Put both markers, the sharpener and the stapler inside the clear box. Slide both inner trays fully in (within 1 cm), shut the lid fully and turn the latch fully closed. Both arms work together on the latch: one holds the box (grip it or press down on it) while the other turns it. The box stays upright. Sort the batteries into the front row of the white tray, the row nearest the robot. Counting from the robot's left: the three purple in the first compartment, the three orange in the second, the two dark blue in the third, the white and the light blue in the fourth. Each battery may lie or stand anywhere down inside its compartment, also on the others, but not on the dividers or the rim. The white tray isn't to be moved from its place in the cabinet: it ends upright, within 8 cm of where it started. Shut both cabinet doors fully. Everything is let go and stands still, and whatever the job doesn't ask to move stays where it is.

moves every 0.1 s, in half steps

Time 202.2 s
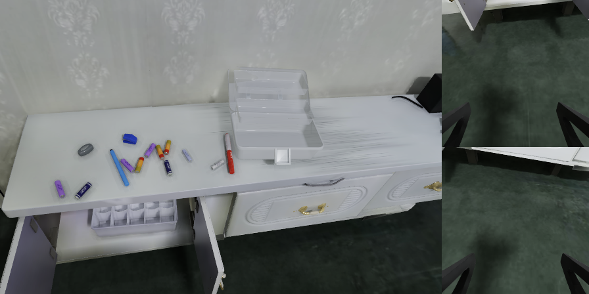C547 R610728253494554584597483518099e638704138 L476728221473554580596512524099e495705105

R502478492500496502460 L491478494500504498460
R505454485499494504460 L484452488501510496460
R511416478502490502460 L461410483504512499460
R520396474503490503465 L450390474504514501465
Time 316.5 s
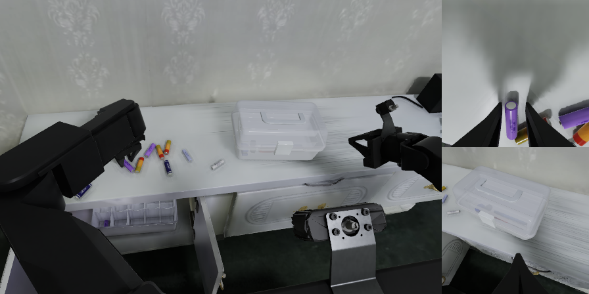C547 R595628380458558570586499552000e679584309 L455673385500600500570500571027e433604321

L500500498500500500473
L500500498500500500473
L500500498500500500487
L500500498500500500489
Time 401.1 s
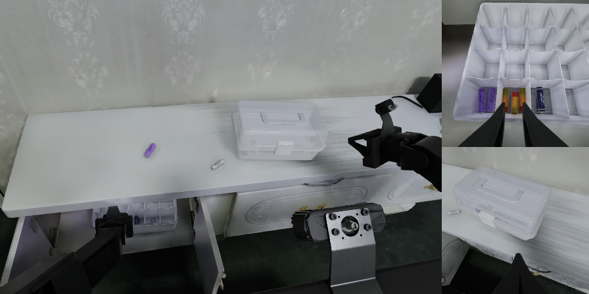C547 R594628380458558570585499552000e679584309 L445730373485567573598501518020e429648285

L533498388512500500500
L535488379508502500500e476508397
L534474383507502497500e478500399
L529438410503502495500
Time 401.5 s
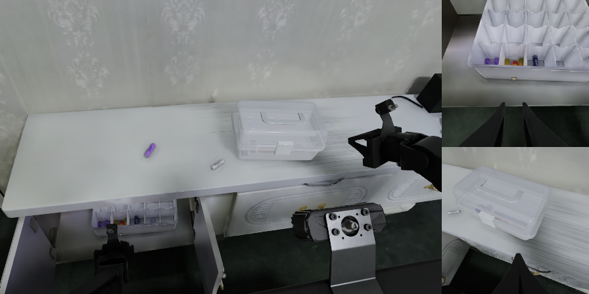C547 R594628380458558570585499552000e679584309 L450729350484563576598502520020e424648269

L524408433499506496500
L519372469498510498500
L519362486493512496500
L527352499489514494500
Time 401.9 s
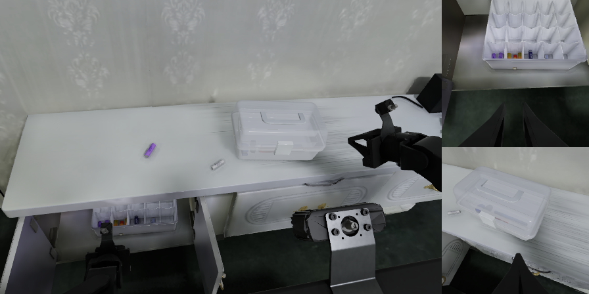C547 R594628380458558570585499552000e679584309 L451710341487570570599502516020e416636262

L527336516487516495500e461412502
L538336522480518496500e470420516
L545342528475518495500
L549344551472520496508
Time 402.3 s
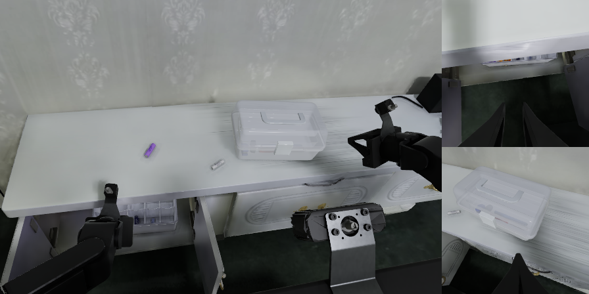C547 R594628380458558570585499552000e679584309 L457682344496585552600501506021e411622269

L547356561469520500508
L544384591469522502505
L544410615469524500500
L517442636473516505500
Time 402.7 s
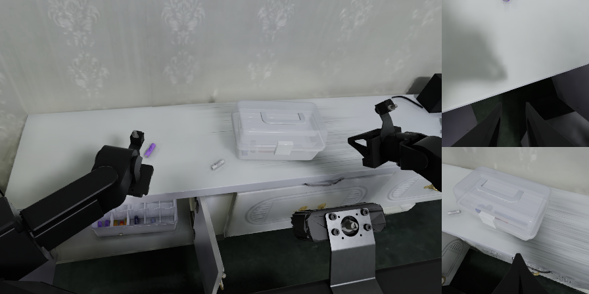C547 R594628380458558570585499552000e679584309 L467661360503595530599501487027e414613290

L499460645476512507500
L500472639472510506500
L498472636474508507500e573434621
L496472620478506506500e572428605
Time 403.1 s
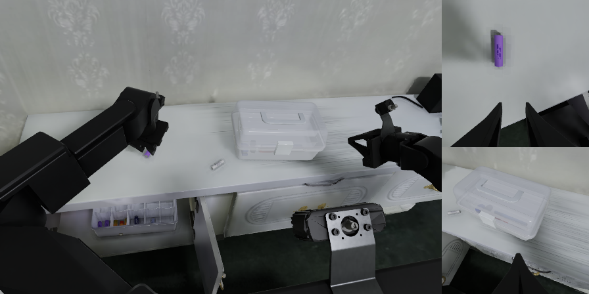C547 R594628380458558570585499552000e679584309 L471655385503599510596500473027e427605314

L482472605483502511500
L486494577485500505500
L490512561487500503500
L487528534491498502500e538474534
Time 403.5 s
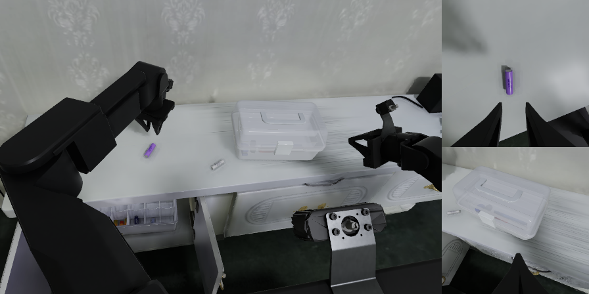C547 R594628380458558570586499552000e679584309 L473655399502600501595499468027e438598327

L486534520497494504500e523478519
L482518507498498508500
L489504502
L498494502
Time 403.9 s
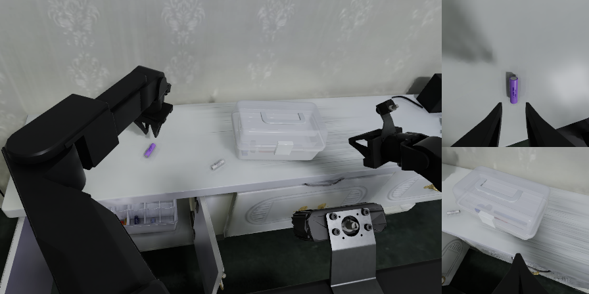C547 R595628380458558570586499552000e679584309 L471659401500600500595500469027e441596329

L500494502
L498494502
L498494502
L500494502
L500496502
hold
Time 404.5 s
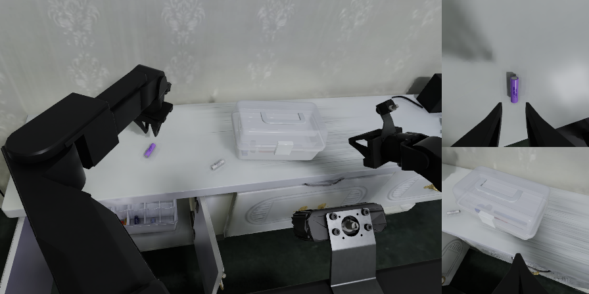C547 R595628380458558570586499552000e679584309 L470658401499600500595501469027e441596329

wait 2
L500526500
L500552498
L499562494
L500568488e511512506
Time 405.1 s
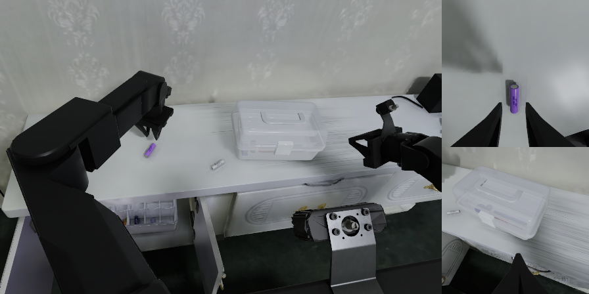C547 R595628380458558570586499552000e679584309 L471664402500600501595500469027e442598330

L498548491e511496508
L493524494
L495506505
L499510504
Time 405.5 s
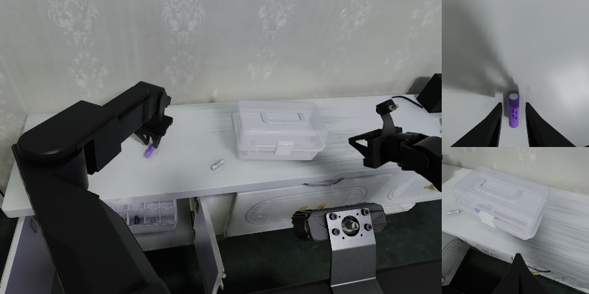C547 R595628380458558570586499552000e679584309 L471670401499600500595501469027e444598331

L500520500
L501528496e509494506
L499524496e507492506
L493512494
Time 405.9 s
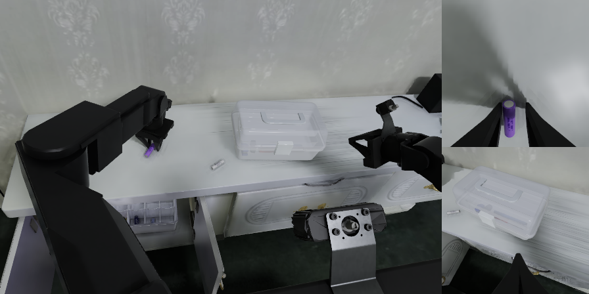C547 R595628380458558570586499552000e679584309 L471673401501600499595499470027e445598332

L500500500500500500500
L500500500500500500500
hold
hold
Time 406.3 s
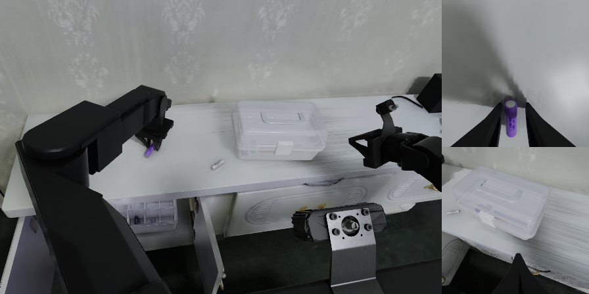C547 R595628380458558570586499552000e679584309 L471673401501600499595499470027e445597332

hold
L498472500
L498446500
L497418504504500501510
L500408500504502499510
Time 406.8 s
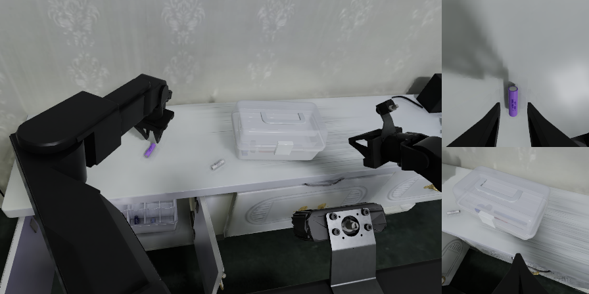C547 R595628380458558570586499552000e679584309 L471663401499600499595501470033e444593331

L499430496502502498506e488442489
L499452496e495450493
L493480494501502504491
L500502492500500500491
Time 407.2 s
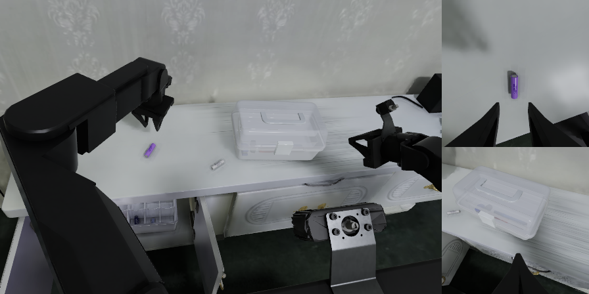C547 R595628380458558570586499552000e679584309 L471654402499600501595501469030e444585331

L498524489498500500495
L498536489e507496504
L498532489e507494504
L490516490497502505500
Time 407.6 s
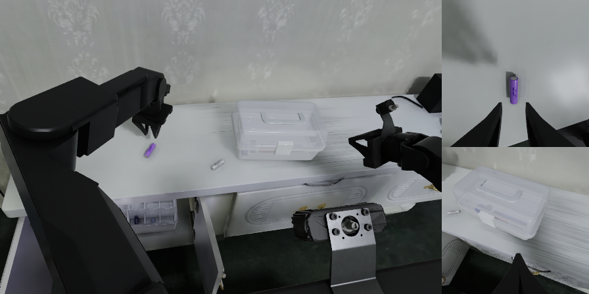C547 R595628380458558570586499552000e679584309 L470659400500600500595500470027e444585331

L500492500
L500494500
hold
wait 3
L502524498
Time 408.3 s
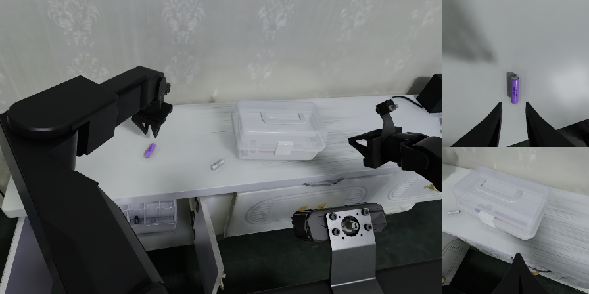C547 R595628380458558570586499552000e679584309 L470659401499600501595501470027e444585331

L502550498
L501562494
L502570488492500498500
L502550492
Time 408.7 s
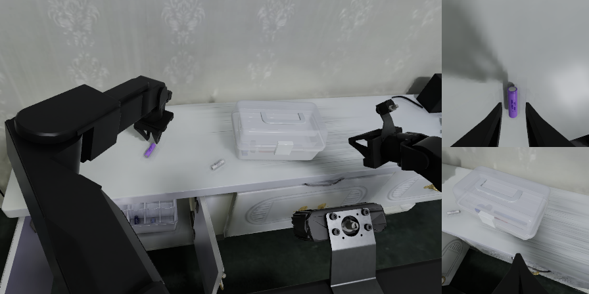C547 R595628380458558570586499552000e679584309 L471666401500600502595500468027e445589332

L496530497
L496528497e511502508
L499534496e513506509
L497534493
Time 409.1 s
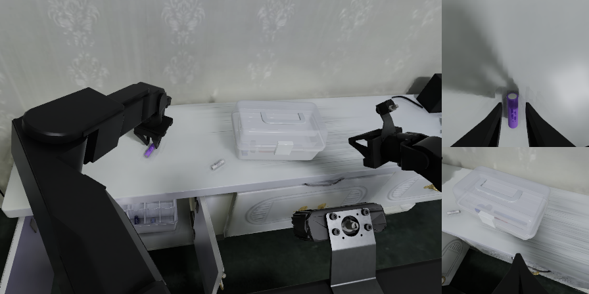C547 R595628380458558570586499552000e679584309 L471670401500600501595500468027e447590333

L500530500
L499526496
L499524494
L499518494
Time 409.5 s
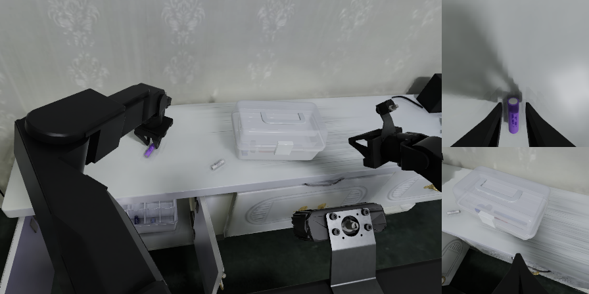C547 R595628380458558570586499552000e679584309 L471671401500600501595500469027e447590333

L499516494
L499516494
L499516494
L499514496
L500508498
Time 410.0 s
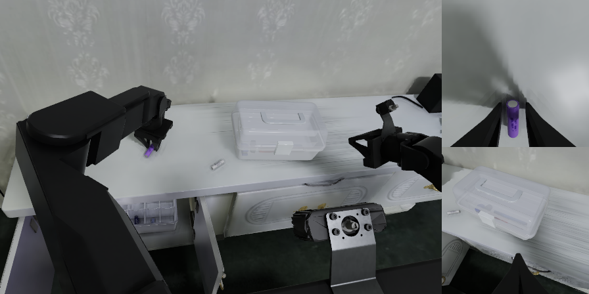C547 R595628380458558570586499552000e679584309 L471673401500600500595500469027e447591333

hold
hold
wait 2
L500500500500500500473
L500500500500500500473
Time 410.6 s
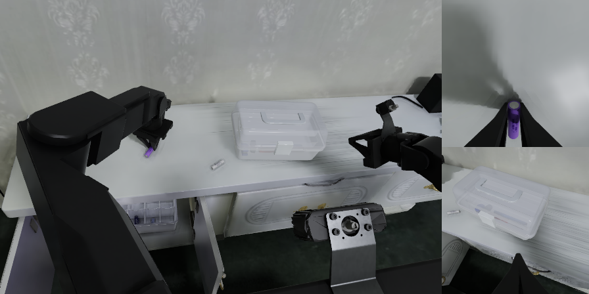C547 R595628380458558570586499552000e679584309 L471673401500600500595500469012e448591334

L500500500500500500487
L500500498500500500490
L500500498500500500489
L500500498500500500489
L500500498500500500489
L501474496
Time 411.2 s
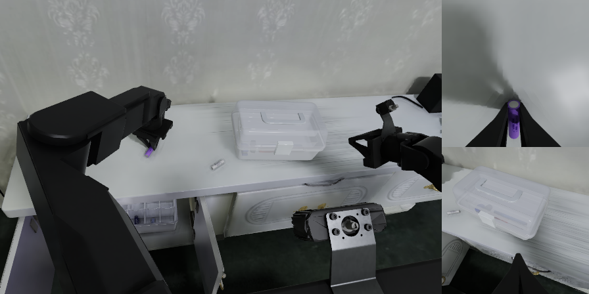C547 R595628380458558570586499552000e679584309 L471673401500600500595500469012e447591333

L499448496
L494436478509498498490
L480428469517494497490
L468450436519494496490
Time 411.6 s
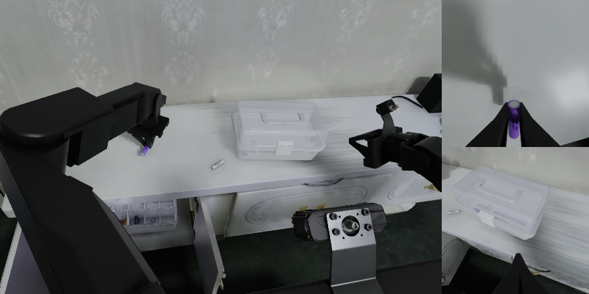C547 R595628379458558570586499552000e679584309 L467666396499600506597502474012e439587327

L474474419524494493490
L471484390526494491490
L464484374530492492490
L463484362533492490490
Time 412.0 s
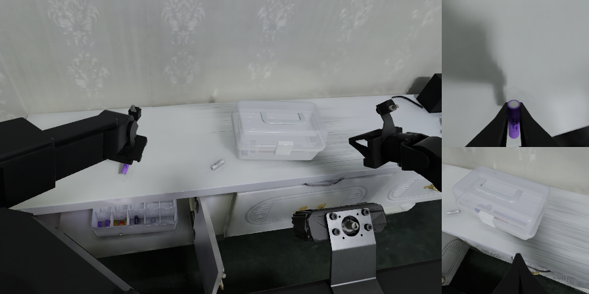C547 R595628380458558570586499552000e679584309 L457665377500596528599504485012e420586305

L466488356533490490490e411524335
L469502359531490490490e429532337
L474512366531490488490
L471528394536488493490
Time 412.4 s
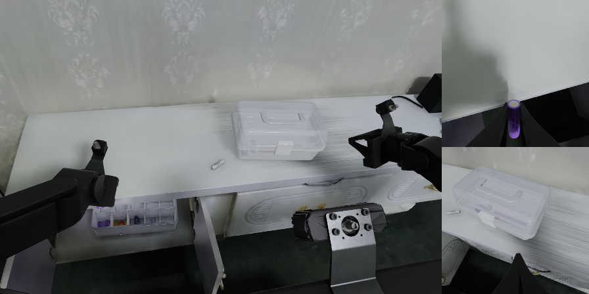C547 R594628380458558570586499552000e679584309 L447666354500585553600502496012e407591276

L471548412538486495490
L475588434537486497490
L479608453537486499490
L477634473533484501490
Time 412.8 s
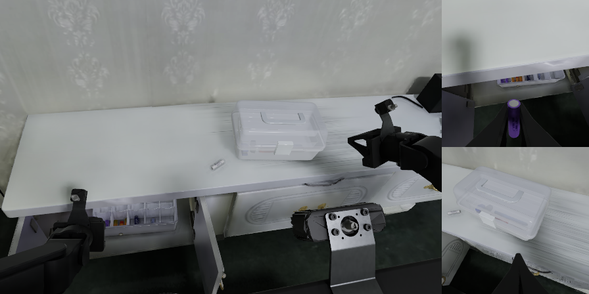C547 R594628380458558570585499552000e679584309 L442682343495563578600500507012e406600268

L471646492534482503490
L476648509531486507490e534634544
L476642519527486508490e543638531
L466618548525486507490
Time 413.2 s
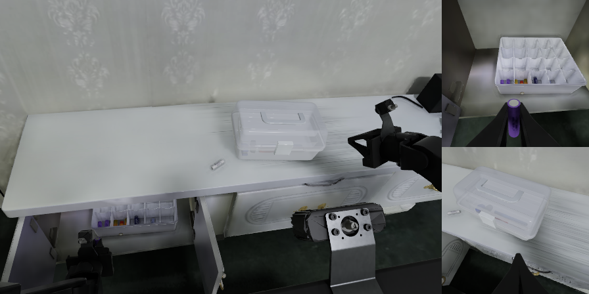C547 R594628380458558570585499552000e679584309 L441710344488544589599498514012e413624277

L459602571521488508490
L450560604514492509490
L445536619505494507490
L443504625503498507490
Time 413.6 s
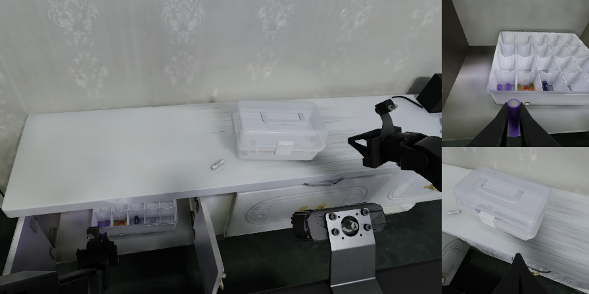C547 R594628380458558570585499552000e679584309 L438725360487540591599498515012e422638287

L441480637505498507490e529504555
L451476619503498505490e525502546
L458486593500494502490
L467494561489496502490
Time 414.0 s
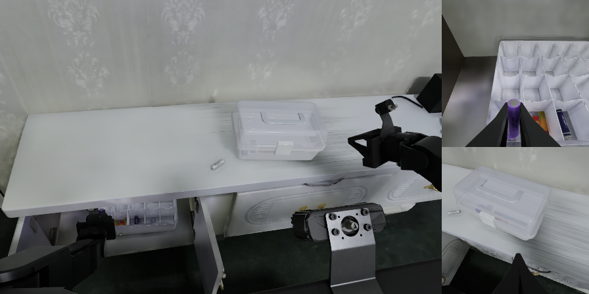C547 R594628380458558570585499552000e679584309 L432726378487543589599499514012e427639296

L473496543484498501490
L480506527474498497490
L484516519468498497490
L491512523468500495490
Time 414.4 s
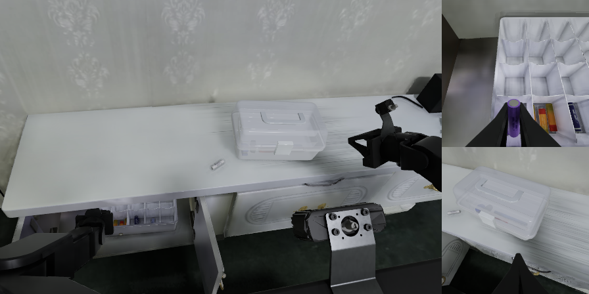C547 R594628380458558570585499552000e679584309 L430733379489564576599500514012e429637301

L491510525468498495490
L487510524478498499490
L487514522486498499490e522508521
L491516514492498500490e520514512
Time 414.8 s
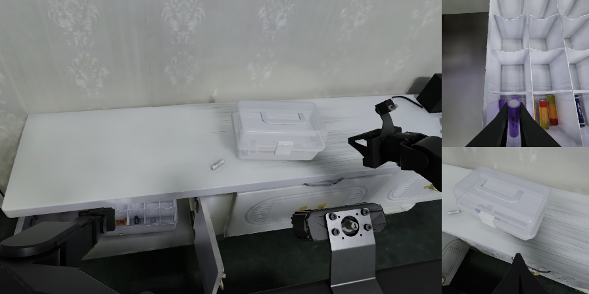C547 R594628380458558570585499552000e679584309 L431737381491576564599500513012e433638306

L489512512
L495520497
L497518495
L497504504
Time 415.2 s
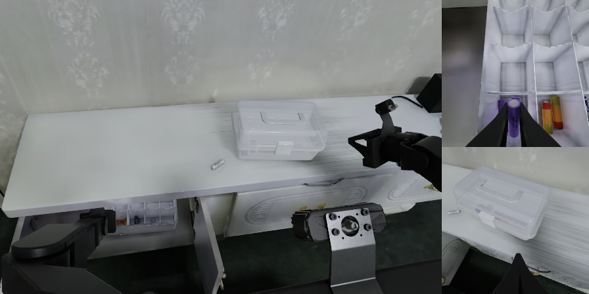C547 R594628380458558570585499552000e679584309 L431741380490576564599501514012e436640307

L494496507
L494492507
L496492507
L496492507
L498492508
L496494507
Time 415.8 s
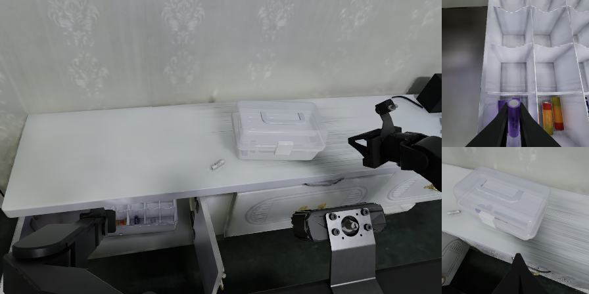C547 R594628380458558570585499552000e679584309 L430741381490576564599501515012e436641307

L497494505
L499494504
L499494504
L501496504
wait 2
L500498500498500500514
L502498500498500500507
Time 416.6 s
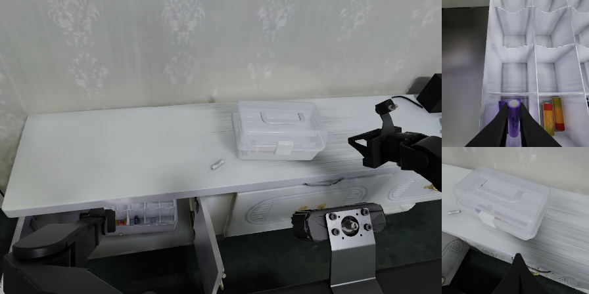C547 R594628380458558570585499552000e679584309 L430741381490576564599501515017e436641307

L502498502500500500506
hold
hold
hold
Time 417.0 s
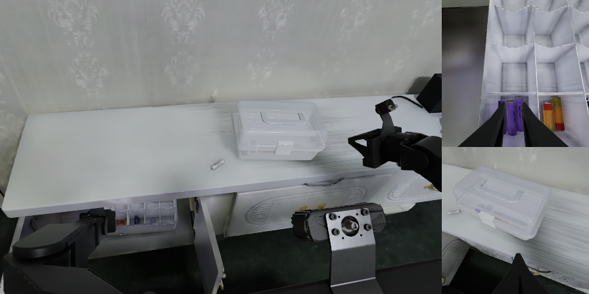C547 R594628380458558570585499552000e679584309 L430741381490577564599501515020e436641307

hold
L499472504506500499500
L499446506512500500500
L506434491516500499500
